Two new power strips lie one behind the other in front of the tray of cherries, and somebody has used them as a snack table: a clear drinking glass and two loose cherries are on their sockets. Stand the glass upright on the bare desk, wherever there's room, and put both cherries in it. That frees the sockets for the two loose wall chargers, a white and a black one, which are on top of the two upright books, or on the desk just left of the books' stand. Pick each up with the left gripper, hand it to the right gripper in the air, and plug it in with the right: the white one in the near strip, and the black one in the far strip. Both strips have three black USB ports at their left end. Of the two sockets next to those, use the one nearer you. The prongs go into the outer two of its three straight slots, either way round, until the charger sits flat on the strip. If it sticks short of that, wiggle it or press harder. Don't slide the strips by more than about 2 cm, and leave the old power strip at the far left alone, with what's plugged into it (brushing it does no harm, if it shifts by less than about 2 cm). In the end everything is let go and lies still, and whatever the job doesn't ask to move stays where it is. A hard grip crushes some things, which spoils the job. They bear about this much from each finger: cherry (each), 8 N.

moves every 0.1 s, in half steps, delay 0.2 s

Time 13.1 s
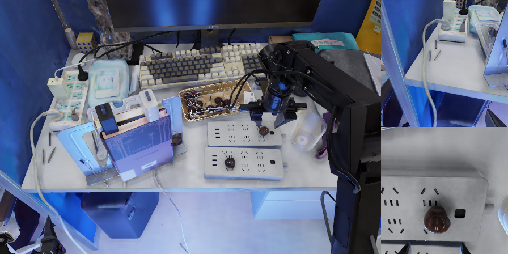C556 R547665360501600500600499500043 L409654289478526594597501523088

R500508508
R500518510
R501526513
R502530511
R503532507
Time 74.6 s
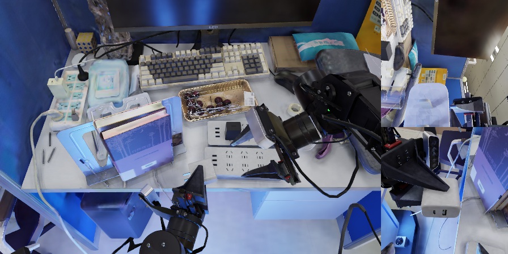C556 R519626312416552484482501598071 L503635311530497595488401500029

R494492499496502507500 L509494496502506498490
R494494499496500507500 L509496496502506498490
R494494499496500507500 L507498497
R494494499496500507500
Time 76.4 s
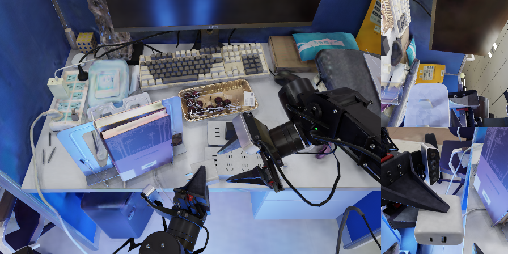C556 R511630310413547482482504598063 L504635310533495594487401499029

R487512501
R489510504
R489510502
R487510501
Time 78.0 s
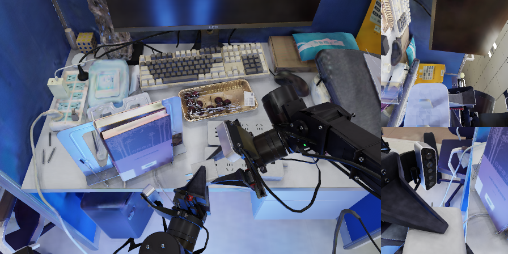C556 R505633309414548483482503598048 L504634310533495594487401499029

R502504502
R502504500
R502504500
R502504502
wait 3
L500500500500500502527
L500498500500500500527
L500498500500500500522
R495488495496498509490 L498498500500500498505
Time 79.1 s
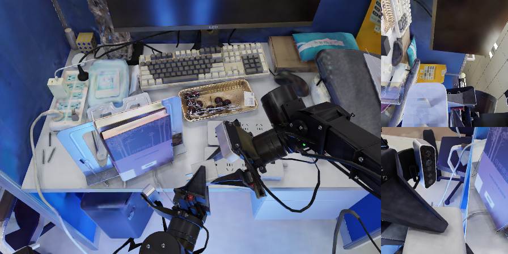C556 R506635310416552485484503599048 L504635310533496594488401500049

R495486495496498509490
R495488495498498508490
R496492497
R498496498
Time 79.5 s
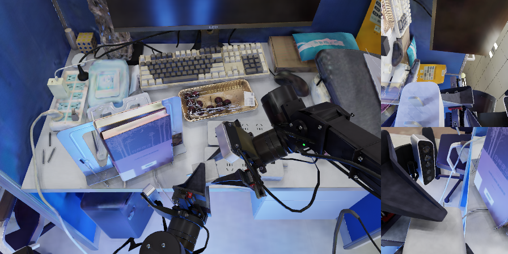C556 R506634310415550484483503598048 L504635310533495594488401499054

R500496498
R507496508502496498490 L495502487
R512496519507494495490 L490504471
R521498529513488488490 L478504450
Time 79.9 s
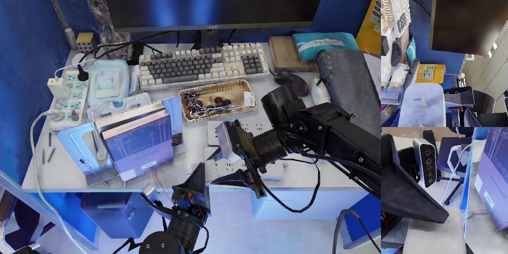C556 R506634310414549483482503598048 L504635310533495594487401499054

R528502532518482483490 L466502440
R527508526516484483490 L468500450
R523514515516484481490 L458500458
R520516510519482479490 L445502460
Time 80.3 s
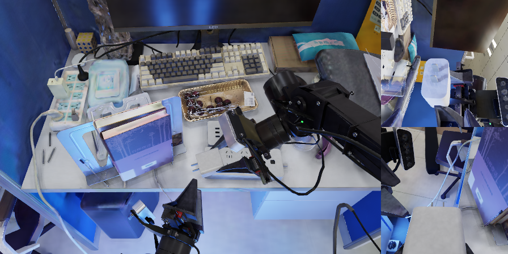C556 R509633316419555481474496597048 L499635300534495594486401499054

R519516508516484481490 L450502467
R517520506519480479490 L462502478
R519522508523478476490 L467502483
R519524508526474473490 L478502489
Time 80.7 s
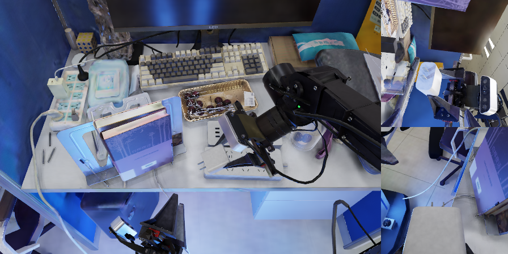C556 R512634318426564480464488592048 L490635293534494594486401499054

R521524508527474471490 L491502496
R523524509527474471490
R523522509527474471490
R522522511527474471490 L500504500
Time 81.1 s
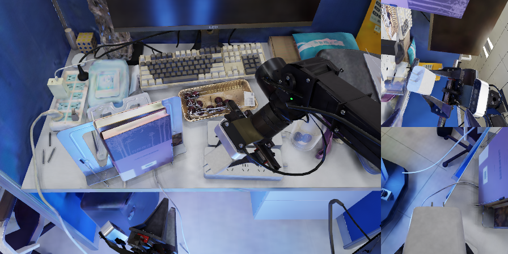C556 R514637320439577481448479583048 L488634292533494594486401499054

R524522511527474471490 L500504500
R526524512527474471490 L500504500
R524522511527474471490 L500504500
R524520513529474471490
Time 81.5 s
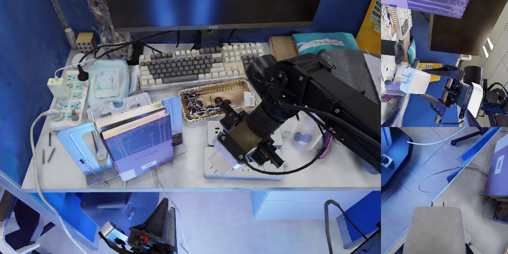C556 R517641322454587486432475569048 L488634292533494594486401499054

R523520517530474472490
R525520517530474472490
R525518516530474472490
R527516516531474470490
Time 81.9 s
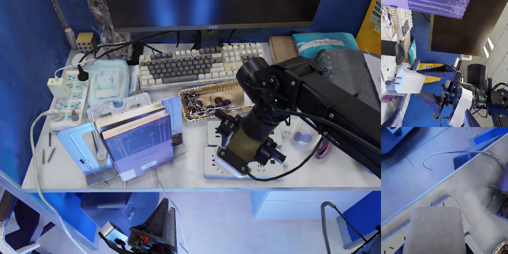C556 R519644324468595494418476552048 L488635292533494594486401499054

R527516518531476470490
R526516520531476470490
R525514519530476472490
R524514521530474472490
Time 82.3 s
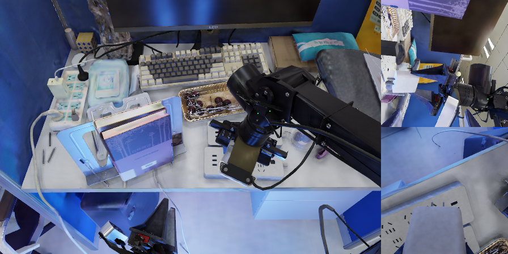C556 R522648325482598506408481535048 L488635292533494594487401499054

R526512522530474472490
R523520527524476472490
R520526533518476473490
R514526532511482478490
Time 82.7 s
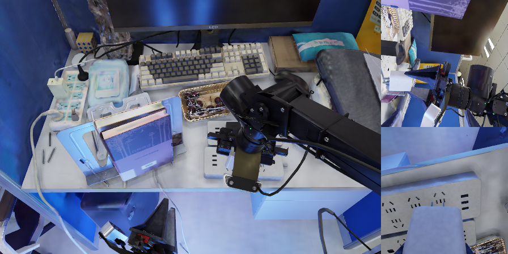C556 R525651328493598519402490516048 L488635292533494594487401499054

R513526527504486482490
R508520522499492487490
R504518521494496491490
R501516516493500494490
